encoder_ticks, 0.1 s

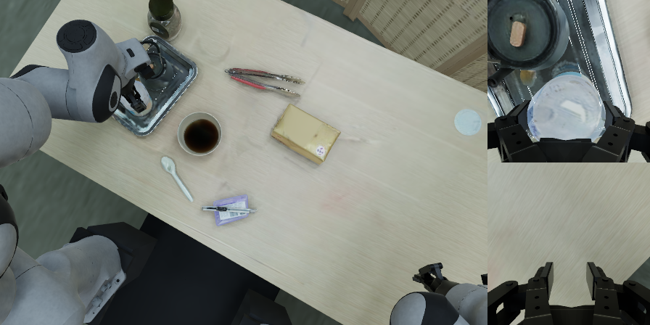R joints 3 -21 -37 -154 -18 135 -11, 330 -463 194, -1 0 -100, -80 -60 1, 35. L joints -9 10 21 -146 -10 155 6, 442 358 77, 0 0 -100, -50 -87 0, 70. Camera 312 -34 1001, 11 5 -99, 45 -89 0
2079,1809,1625,294,1840,3588,1925,35,1947,2167,2287,389,1938,3814,2112,70

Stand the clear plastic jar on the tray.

2079,1809,1625,294,1840,3588,1925,35,1947,2166,2287,389,1938,3814,2112,36
